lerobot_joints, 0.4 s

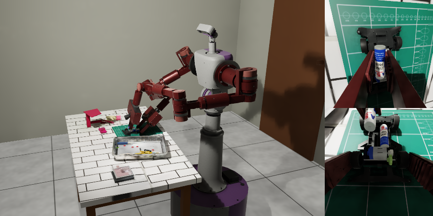R joints 154 -74 -158 -114 18 103 72, 457 -114 24, 73 0 -69, 0 -100 0, 75. L joints -1 98 7 -70 -80 66 -78, 526 -99 55, 17 -25 -95, -5 -97 24, 13. Camera 956 1676 847, -32 -88 -34, -94 34 0
{"right_j1.pos": 154.3, "right_j2.pos": -73.6, "right_j3.pos": -158.0, "right_j4.pos": -113.9, "right_j5.pos": 17.7, "right_j6.pos": 102.6, "right_j7.pos": 71.9, "right_grip.pos": 81, "left_j1.pos": -0.7, "left_j2.pos": 97.8, "left_j3.pos": 7.0, "left_j4.pos": -69.6, "left_j5.pos": -80.3, "left_j6.pos": 66.4, "left_j7.pos": -78.4, "left_grip.pos": 14}

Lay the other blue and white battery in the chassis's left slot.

{"right_j1.pos": 154.3, "right_j2.pos": -73.6, "right_j3.pos": -158.0, "right_j4.pos": -113.9, "right_j5.pos": 17.7, "right_j6.pos": 102.6, "right_j7.pos": 71.9, "right_grip.pos": 74, "left_j1.pos": -0.5, "left_j2.pos": 98.3, "left_j3.pos": 7.1, "left_j4.pos": -69.5, "left_j5.pos": -79.9, "left_j6.pos": 65.8, "left_j7.pos": -79.1, "left_grip.pos": 8}
